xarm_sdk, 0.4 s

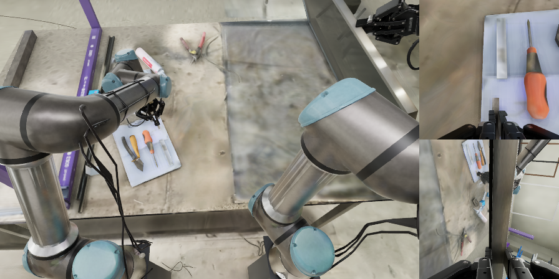R 496 -443 533, 48 76 -44, -1 51 86, 19. L 571 194 56, -29 -20 -94, -38 92 -8, 8. Camera -81 -10 934, 53 -2 -85, -6 -100 -1
right.set_servo_cartesian([495.7, -442.9, 533.1, 117.0, 14.9, 154.9])
right.set_gripper_position(185)
left.set_servo_cartesian([571.4, 194.2, 55.9, -175.2, -19.8, -159.5])
left.set_gripper_position(76)

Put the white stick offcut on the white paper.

right.set_servo_cartesian([495.7, -443.1, 533.3, 117.0, 14.9, 154.9])
right.set_gripper_position(0)
left.set_servo_cartesian([571.7, 200.1, 32.6, -175.2, -19.9, -159.5])
left.set_gripper_position(3)
